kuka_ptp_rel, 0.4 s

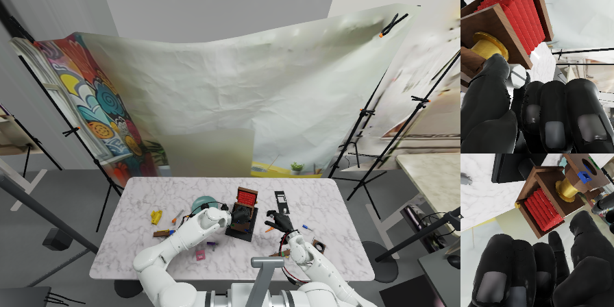R joints -105 -35 73 -122 -10 13 -12, 431 -152 244, 30 94 -19, -95 30 -1, 26, tips 18 -136 207, 31 -155 193, 12 -122 113, 25 -126 115, 25 -115 98. L joints 43 -49 -29 -106 124 -33 20, 475 -13 245, 66 -3 -75, 1 -100 5, 21, tips -10 150 190, 0 168 192, -9 130 109, -4 127 98, 8 126 85. Camera -88 66 1320, 69 -1 -73, -1 -100 1

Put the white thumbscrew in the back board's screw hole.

R: GRIP(28.0)
L: PTP_REL {A1 -7.81, A2 -0.52, A3 5.00, A4 11.32, A5 6.32, A6 8.82, A7 24.83}
L: GRIP(0.0)
